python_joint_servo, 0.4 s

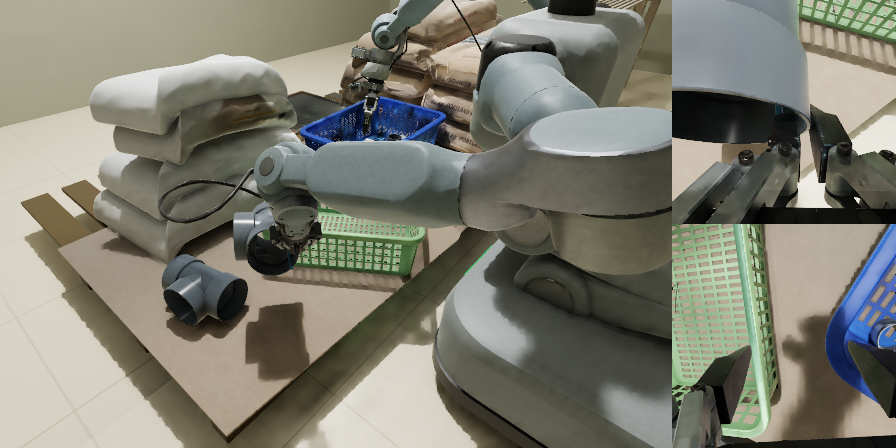R joints -115 -79 41 82 137 -35 -30, 531 -136 258, -1 28 -96, 52 -82 -24, 71. L joints 153 -35 -104 -118 -40 27 50, 266 432 244, 39 -33 -86, -64 -77 1, 8. Camera -207 848 756, 54 -61 -58, -75 -66 0
right.servo_j([-2.015, -1.386, 0.709, 1.438, 2.395, -0.618, -0.524])
right.gripper.move(0.071)
left.servo_j([2.675, -0.606, -1.821, -2.061, -0.699, 0.470, 0.873])
left.gripper.move(0.008)

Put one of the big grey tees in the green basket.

left.servo_j([2.672, -0.492, -1.883, -2.082, -0.691, 0.506, 0.926])
left.gripper.move(0.000)
